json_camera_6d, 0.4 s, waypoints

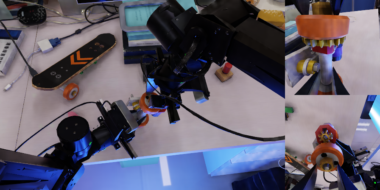R 18 9 500, -36 46 81, 14 89 -44, 31. L -6 53 578, 79 -41 45, 55 80 -24, 18. Camera 605, 0 -49 -87
{"right": {"position": [0.018, 0.009, 0.500], "rotation": [0.921, 0.049, 0.386, 0.137, 0.888, -0.439], "gripper": 0.031}, "left": {"position": [-0.006, 0.053, 0.578], "rotation": [0.266, -0.436, -0.860, 0.551, 0.800, -0.235], "gripper": 0.018}}

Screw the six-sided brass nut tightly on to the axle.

{"right": {"position": [0.024, 0.007, 0.503], "rotation": [0.525, -0.637, 0.565, 0.779, 0.627, -0.017], "gripper": 0.031}, "left": {"position": [-0.008, 0.054, 0.580], "rotation": [0.271, -0.447, -0.852, 0.564, 0.791, -0.236], "gripper": 0.000}}
